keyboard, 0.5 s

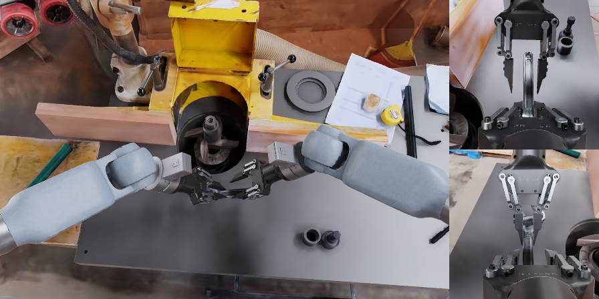R 25 950 315, -64 77 -5, -9 -1 100, 42. L -3 957 306, 64 77 6, 9 0 -100, 19. Camera 1064, 0 91 41, 100 0 0

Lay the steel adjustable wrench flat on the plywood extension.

R> d31 r34 w3 L> a12 s1 x19
